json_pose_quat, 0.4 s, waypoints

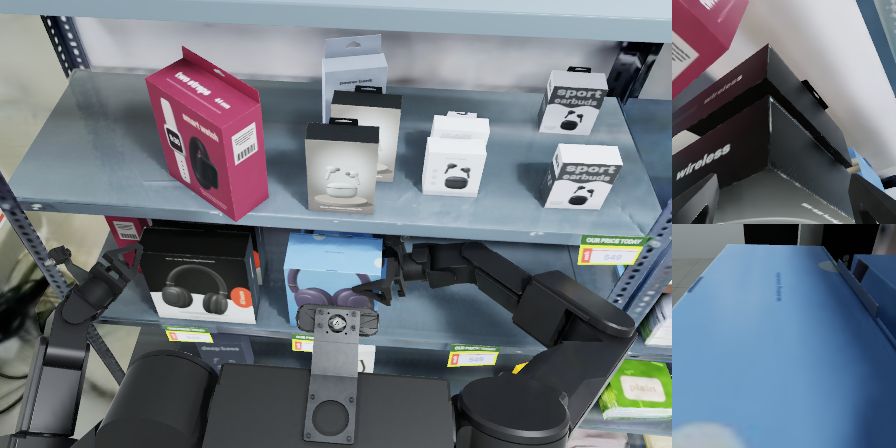R 446 -22 170, 4 96 -26, 100 -5 0, 93. L 391 418 238, 94 -28 -17, -3 -59 81, 72. Camera -257 -20 1124, 65 4 -76, 7 -100 0
{"right": {"position": [0.446, -0.022, 0.170], "rotation": [0.419, -0.575, -0.549, -0.439], "gripper": 0.093}, "left": {"position": [0.391, 0.418, 0.238], "rotation": [0.377, 0.723, 0.253, 0.520], "gripper": 0.072}}

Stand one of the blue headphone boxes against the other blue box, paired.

{"right": {"position": [0.445, -0.023, 0.168], "rotation": [0.416, -0.578, -0.552, -0.434], "gripper": 0.100}, "left": {"rotation": [0.381, 0.723, 0.246, 0.521]}}
